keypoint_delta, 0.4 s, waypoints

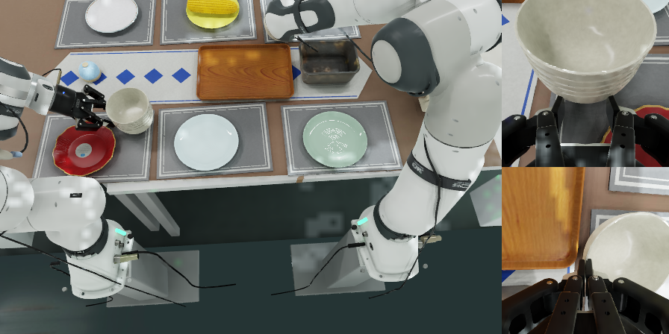R 107 862 862, -3 97 25, -13 -25 96, 4. L -403 888 561, 74 67 4, 5 0 -100, 47. Camera 931, 0 91 41, 100 0 0

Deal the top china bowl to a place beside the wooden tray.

R496496510502507477495493530 L500500500500500504500500495
